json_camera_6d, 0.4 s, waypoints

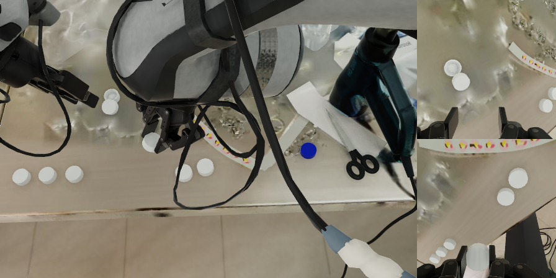R -84 0 663, -34 58 74, 64 72 -27, 29. L -222 -70 742, 53 35 77, 77 19 -61, 52. Camera 700, -10 -47 -88
{"right": {"position": [-0.084, 0.000, 0.663], "rotation": [0.693, -0.379, 0.613, 0.636, 0.722, -0.273], "gripper": 0.029}, "left": {"position": [-0.222, -0.070, 0.742], "rotation": [0.360, -0.916, 0.175, 0.769, 0.186, -0.611], "gripper": 0.052}}

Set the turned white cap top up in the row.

{"right": {"position": [-0.094, 0.024, 0.708], "rotation": [0.782, -0.538, 0.315, 0.623, 0.674, -0.397], "gripper": 0.000}, "left": {"position": [-0.230, -0.091, 0.781], "rotation": [0.395, -0.845, 0.361, 0.903, 0.286, -0.320], "gripper": 0.052}}
